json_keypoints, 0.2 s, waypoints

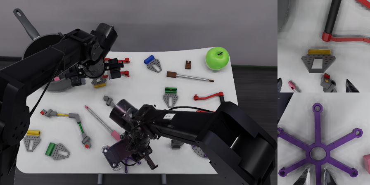R 205 -10 14, -11 15 -98, 84 54 -1, 18. L 419 107 79, 16 4 -99, 23 -97 0, 72. Camera 19 -13 841, 42 -2 -91, 0 -100 2
{"right": {"points": [217.5, -27.9, 132.4, 188.8, -20.3, 14.5, 220.7, 0.4, 14.3]}, "left": {"points": [399.5, 102.1, 197.6, 429.7, 62.3, 79.2, 408.3, 151.9, 79.4]}}

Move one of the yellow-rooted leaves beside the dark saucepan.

{"right": {"points": [217.4, -27.9, 132.6, 188.4, -20.4, 14.8, 220.9, 0.7, 14.5]}, "left": {"points": [408.4, 101.8, 179.2, 439.6, 62.4, 60.9, 417.6, 151.5, 61.0]}}
